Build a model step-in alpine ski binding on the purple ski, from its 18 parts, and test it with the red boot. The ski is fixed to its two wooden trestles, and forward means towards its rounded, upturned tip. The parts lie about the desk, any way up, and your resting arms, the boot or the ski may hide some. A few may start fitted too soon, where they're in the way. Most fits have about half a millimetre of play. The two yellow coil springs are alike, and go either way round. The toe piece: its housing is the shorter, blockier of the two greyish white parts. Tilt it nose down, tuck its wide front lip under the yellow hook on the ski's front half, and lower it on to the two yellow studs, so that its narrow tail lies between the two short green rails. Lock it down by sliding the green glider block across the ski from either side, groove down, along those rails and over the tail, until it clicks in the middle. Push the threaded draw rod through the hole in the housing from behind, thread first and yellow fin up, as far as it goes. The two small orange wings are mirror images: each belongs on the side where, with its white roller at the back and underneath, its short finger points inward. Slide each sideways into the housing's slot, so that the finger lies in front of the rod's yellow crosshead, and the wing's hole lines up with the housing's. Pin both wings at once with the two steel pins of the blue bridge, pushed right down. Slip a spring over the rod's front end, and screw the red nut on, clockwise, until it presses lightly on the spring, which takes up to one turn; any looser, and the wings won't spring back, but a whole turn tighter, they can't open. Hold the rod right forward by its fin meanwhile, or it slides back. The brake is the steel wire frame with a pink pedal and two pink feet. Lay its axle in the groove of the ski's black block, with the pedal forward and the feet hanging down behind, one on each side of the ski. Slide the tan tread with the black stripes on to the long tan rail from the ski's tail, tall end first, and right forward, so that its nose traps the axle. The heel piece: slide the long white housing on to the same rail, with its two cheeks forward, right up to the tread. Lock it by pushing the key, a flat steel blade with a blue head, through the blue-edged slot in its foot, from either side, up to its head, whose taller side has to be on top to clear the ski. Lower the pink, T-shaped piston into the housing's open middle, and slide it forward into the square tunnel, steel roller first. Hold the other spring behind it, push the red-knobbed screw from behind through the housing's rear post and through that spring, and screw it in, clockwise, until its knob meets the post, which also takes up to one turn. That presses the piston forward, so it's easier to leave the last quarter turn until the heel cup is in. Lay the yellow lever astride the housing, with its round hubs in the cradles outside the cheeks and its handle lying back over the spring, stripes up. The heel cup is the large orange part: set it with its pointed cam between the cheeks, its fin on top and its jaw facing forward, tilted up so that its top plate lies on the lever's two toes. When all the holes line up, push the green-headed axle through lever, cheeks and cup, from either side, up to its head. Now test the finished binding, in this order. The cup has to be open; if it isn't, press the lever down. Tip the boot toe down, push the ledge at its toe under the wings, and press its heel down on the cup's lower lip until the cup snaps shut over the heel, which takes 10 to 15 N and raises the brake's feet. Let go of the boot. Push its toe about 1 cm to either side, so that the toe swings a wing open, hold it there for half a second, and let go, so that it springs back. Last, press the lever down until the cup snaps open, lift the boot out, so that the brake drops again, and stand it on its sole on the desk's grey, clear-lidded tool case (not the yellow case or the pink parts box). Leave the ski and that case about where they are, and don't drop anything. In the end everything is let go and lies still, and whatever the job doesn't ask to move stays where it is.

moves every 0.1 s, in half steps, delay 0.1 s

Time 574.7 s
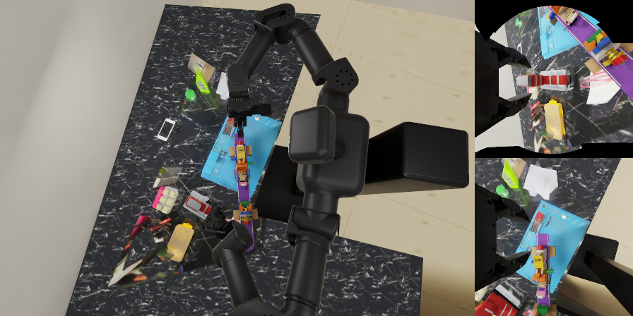C579 R504765337500600500508500400079e543685408 L462766244454585524451498413070e523651176

hold
hold
hold
hold
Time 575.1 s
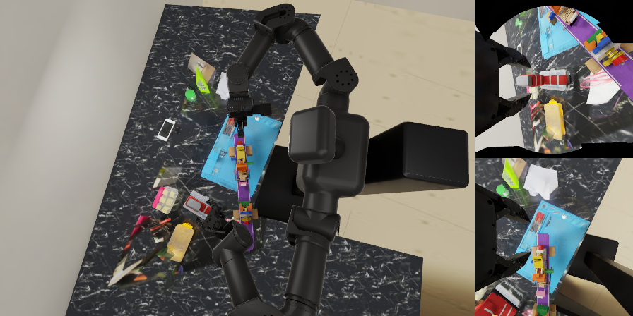C579 R504765337500600500508500400079e543685408 L462766244454585524451498413070e523651176

hold
hold
hold
hold
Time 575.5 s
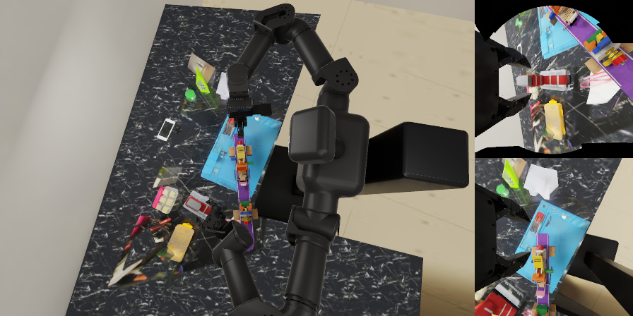C579 R504765337500600500508500400079e543685408 L462766244454585524451498413070e523651176

hold
hold
hold
hold
